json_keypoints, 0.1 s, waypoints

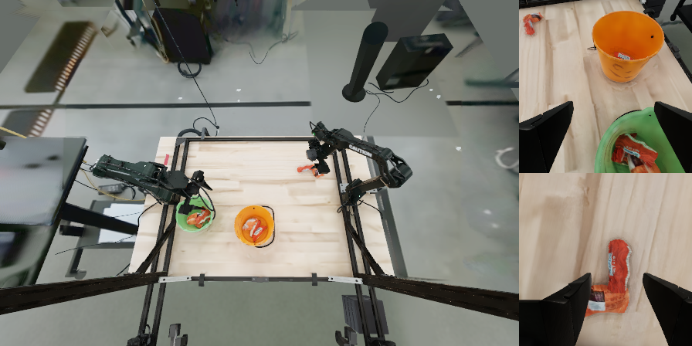R 166 -262 99, -7 33 -94, 98 21 0, 51. L -57 218 225, -16 -68 -71, -97 23 1, 79. Camera -287 -14 1044, 39 2 -92, 0 -100 -1
{"right": {"points": [173.8, -301.1, 212.4, 131.1, -268.9, 99.2, 200.7, -254.3, 99.5]}, "left": {"points": [-36.9, 299.9, 310.7, -104.8, 229.2, 225.7, -8.3, 206.5, 225.2]}}

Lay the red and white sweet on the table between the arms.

{"right": {"points": [180.2, -307.4, 198.0, 138.0, -274.8, 84.7, 208.0, -260.7, 85.3]}, "left": {"points": [-36.5, 300.6, 310.2, -104.5, 229.9, 225.0, -7.4, 207.7, 224.2]}}
